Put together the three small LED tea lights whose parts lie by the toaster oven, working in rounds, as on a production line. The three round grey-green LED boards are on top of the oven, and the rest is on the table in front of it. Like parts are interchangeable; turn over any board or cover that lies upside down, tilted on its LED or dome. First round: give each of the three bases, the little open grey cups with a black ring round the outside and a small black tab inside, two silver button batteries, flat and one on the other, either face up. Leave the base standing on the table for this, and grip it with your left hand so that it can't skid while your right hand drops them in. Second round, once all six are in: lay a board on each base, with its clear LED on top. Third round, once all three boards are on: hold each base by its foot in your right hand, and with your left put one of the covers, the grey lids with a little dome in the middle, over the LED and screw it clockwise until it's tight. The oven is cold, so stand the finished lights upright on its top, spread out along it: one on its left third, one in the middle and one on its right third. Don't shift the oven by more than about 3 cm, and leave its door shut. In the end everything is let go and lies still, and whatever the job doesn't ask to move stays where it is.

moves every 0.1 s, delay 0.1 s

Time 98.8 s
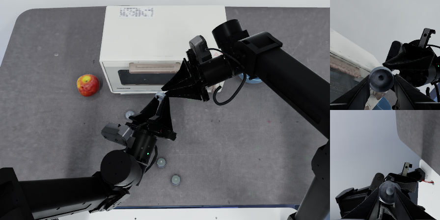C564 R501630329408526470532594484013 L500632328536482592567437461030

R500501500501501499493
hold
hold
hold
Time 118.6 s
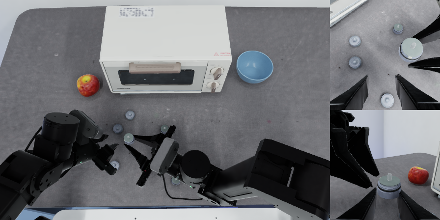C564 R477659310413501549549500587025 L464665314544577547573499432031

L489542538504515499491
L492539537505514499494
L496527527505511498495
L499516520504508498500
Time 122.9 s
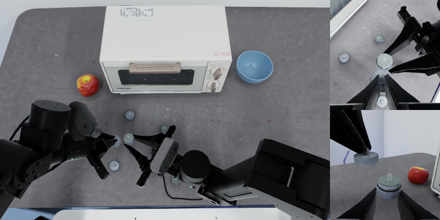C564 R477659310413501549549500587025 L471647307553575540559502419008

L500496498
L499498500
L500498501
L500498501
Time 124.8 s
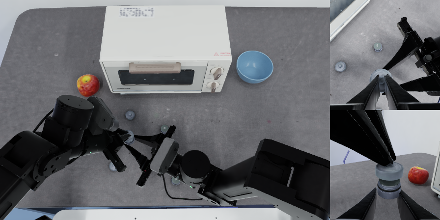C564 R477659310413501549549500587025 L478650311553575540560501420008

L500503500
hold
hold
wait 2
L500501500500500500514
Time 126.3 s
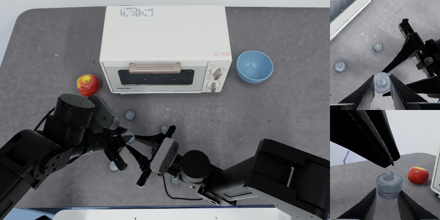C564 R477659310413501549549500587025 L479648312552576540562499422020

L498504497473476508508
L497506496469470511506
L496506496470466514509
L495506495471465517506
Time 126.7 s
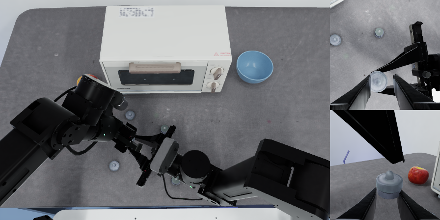C564 R477659310413501549549500587025 L479648312534591525583483447030

L494505495476466519508
L493505494479467521506
L492504494486474518505
L492503495491481514500
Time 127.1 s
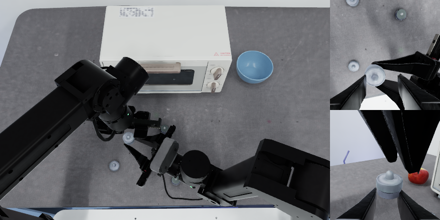C564 R477659310413501549549500587025 L480650311505600504600495492040

L493501496495490508500
L495501497498496504500
L496500498499499503500
L496500498
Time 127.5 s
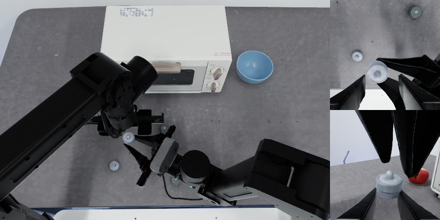C564 R477659310413501549549500587025 L479650311500600501600500501041

L496501498
L496501498
L497501499
L498501499
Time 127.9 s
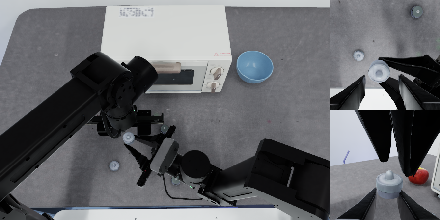C564 R477659310413501549549500587025 L478650310498600500600502501041

hold
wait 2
L499506500
L499511500
L500511501
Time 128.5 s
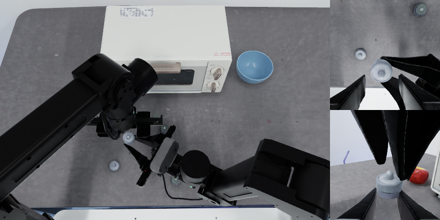C564 R477659310413501549549500587025 L478653309497600499600503500041

L501508502
L501504502
L501501502
L501500502
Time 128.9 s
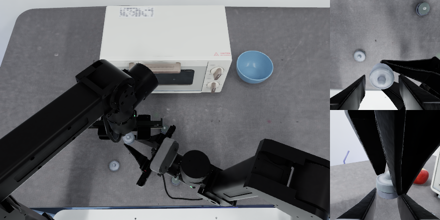C564 R477659310413501549549500587025 L478655310497600499600503501041

hold
L500500502500500499477
L500500501500500500477
L500501500500500500488
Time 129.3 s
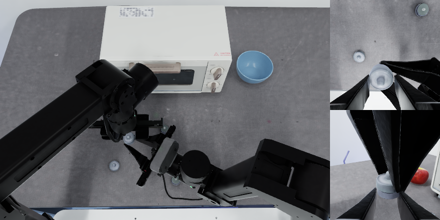C564 R477659310413501549549500587025 L478655310497600499600503501029

L500503500500500500490
L500502501500500500490
L500501501500500500490
L500501500500516500490
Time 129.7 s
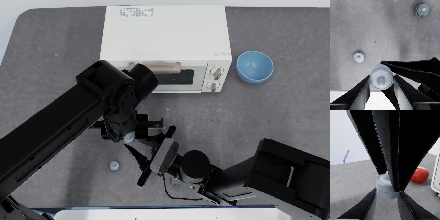C564 R477659310413502549549500587025 L478655310497600500600503501029

L500501500500531500490
L500501500500540500490
L500501501500542500490
L500500501500543500490
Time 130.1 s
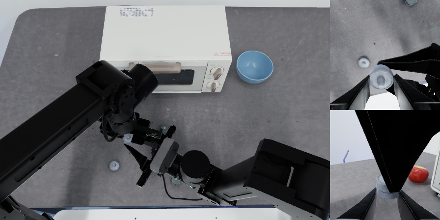C564 R477659310413502550550500587025 L478655310498600500591502459029

L500500500500543500490
L501501500500543500490
L500501500500543500490
L500501500500544500490
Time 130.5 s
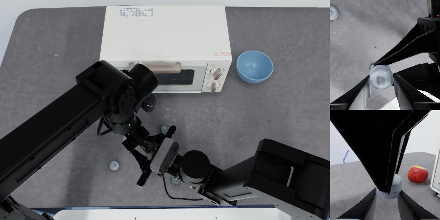C564 R477659310413502550550500587025 L478655311498600501558502419029

L501501500500544500490
L501501500499544500490
L501501499499543500490
L500501499499543501490
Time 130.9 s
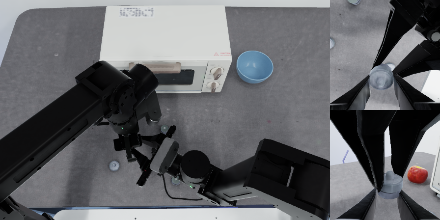C564 R477659311414502550550500586025 L478655311500600502509502400029

L500501499499544501490
R499500498 L500501497499546501490
R498500498 L500500500500500500490
R498500498 L500500500500500500490
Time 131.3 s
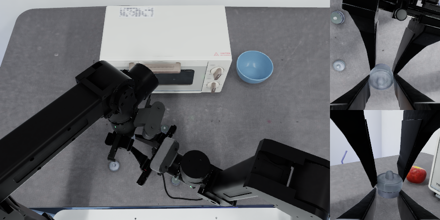C564 R477659311414501550550500586025 L478655312499600503472502404029

hold
L501501501500505500490
hold
hold
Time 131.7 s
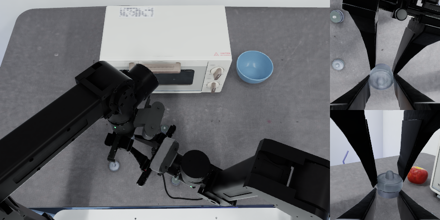C564 R477659311413501550550500587025 L478655312499600503472502404029

L501501500500501500514
L501501500500501500510
L501500500500501499505
R502501502
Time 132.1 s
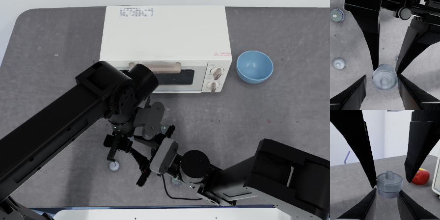C564 R477659310413501549549500587025 L477655312499600503471503404039

R502501502
R501501502 L502500499
R501501502 L501490499
R501501501 L499480499
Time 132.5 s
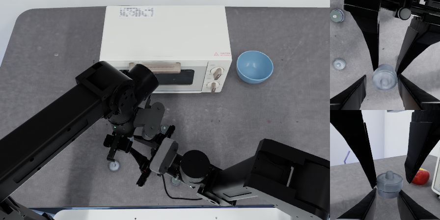C564 R477659310413501549549500587025 L478654312499600504471503404039

R501501501 L494482499500490495500
R501502501 L490490497500480490500
L485498498500469484500
L484501500501463480500
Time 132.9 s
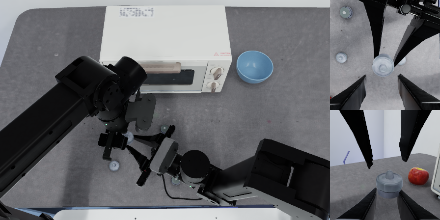C564 R477659310413501549549500587025 L474650312510599507492507401039

R509495510498502499490 L485502502502459478500
R518489519497504497490 L487502503503458478500
R531480533495508495490 L492504505503459478500
R538477540493509493490 L495504506503460478500
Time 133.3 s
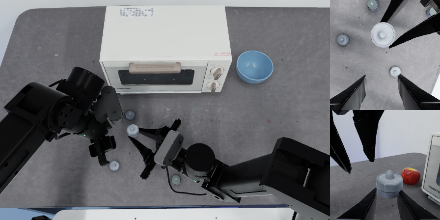C564 R483653317416504554554500584025 L467652311529593522545507411039

R544478546491511492490 L505512511503475483500
R545480546490511491490 L514519514504490488500
R545482546490510491490 L529529519505499491500
R545483547491509491490 L541534521506501491500
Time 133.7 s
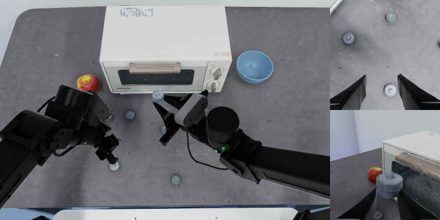C564 R501642337427517566568502574025 L471660315538587531563501422039

R547486548492508492490 L547537524507502491500
R548488548493508492490 L547536525508502490500
R546491546493508493490 L545533525509502490500
R544494545493507493490 L544531524509502490500
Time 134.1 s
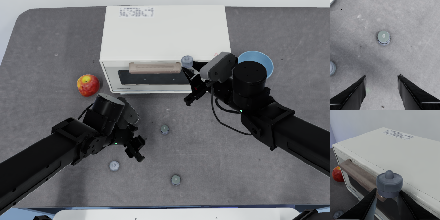C564 R519636357439529573577502564025 L487678322547582534559500419039

R534500536493506494490 L534521519507501492500
R525503528495505495490 L524513514505500494500
R512507518497502497490 L513503509504499496500
R506509513 L506499505502499497500
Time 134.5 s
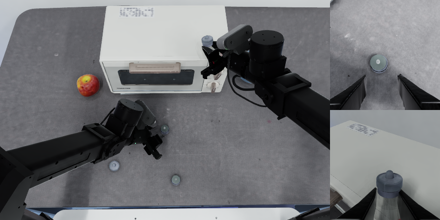C564 R529637369447538576582501557025 L496685327552576537558500418039

R499510508 L502497504
R497508507 L501499502
R497502505
R498499503
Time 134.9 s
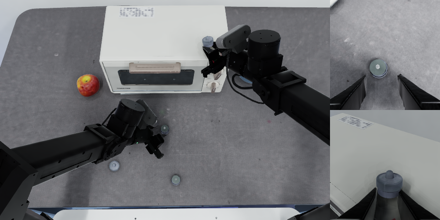C564 R530641372447539575582501557025 L497685328554575539558500419039

hold
hold
hold
hold
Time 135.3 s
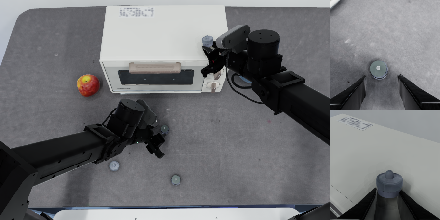C564 R530641372447539575582500557025 L498685328554575539558500419039

hold
hold
hold
R501499500500500500514 L505507504
R500499500500500500513 L509515508501500501500
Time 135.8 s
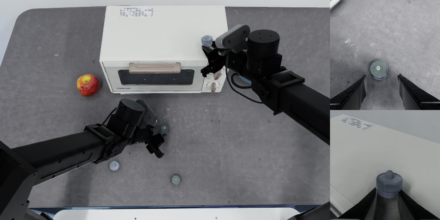C564 R530641372447539575582501558027 L498686328554575539558500419039

R500500500500500500510 L510515508
L510510508
R504495495 L507504506
R508491489 L503501503
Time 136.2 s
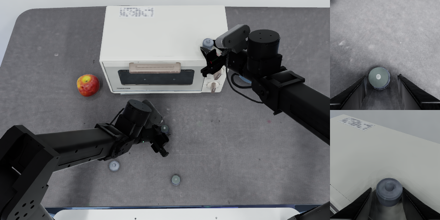C564 R530641372447539575582501558037 L501691331553575539558501419039

R509489487
R509491487
R505497491 L500499501500499500480
R502500496 L500499501500499500480
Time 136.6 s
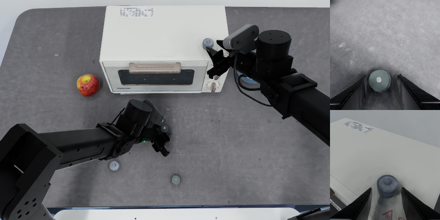C564 R533636368447538576582500557037 L501691331553575539559501419030

R500502498 L501500500500500500490
R500501498 L500500500500500501494
L500500500500500500494
L500500500500500500494
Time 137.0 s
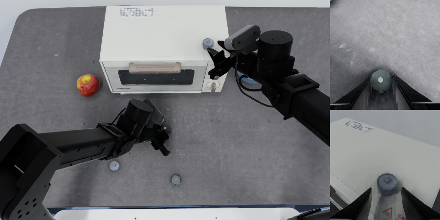C564 R533637368447538575582500558037 L501691331553575540559501419026

L500500500500500500504
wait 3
R492500491501498501500 L497488497
R484500482502496502500 L494476495
R471498468505494504500 L485466488500496500500
R464497459506493506500 L476464481499492501500
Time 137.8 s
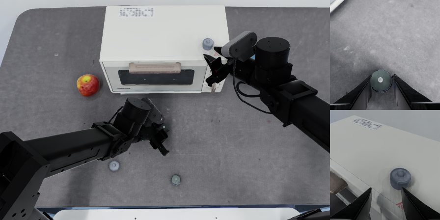C564 R528638360442537573578501562037 L499682329553574541560502420026

R459500454507492508500 L466460473498490501500
R459503453507492508500 L462457468498490501500
R459508453508492508500 L462459469498489501500
R460509454508492509500 L463463471498489502500
